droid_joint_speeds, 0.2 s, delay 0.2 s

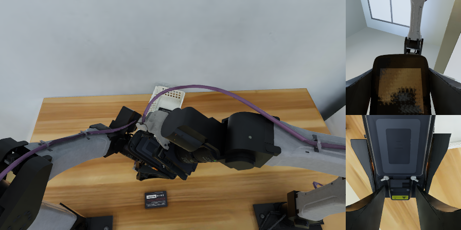R joints 72 92 90 -52 6 10, 132 38 223, 27 52 -81, 87 -49 -2, 44. L joints -32 91 42 -19 83 -114, 133 41 196, -49 -86 -12, 87 -49 -2, 75. Camera -47 72 742, 52 -7 -85, -8 -100 4

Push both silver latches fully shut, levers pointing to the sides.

[-0.01, 0.05, 0.08, -0.02, -0.01, -0.01, 0.49, 0.00, -0.01, -0.01, 0.02, 0.00, -0.02, 0.61]
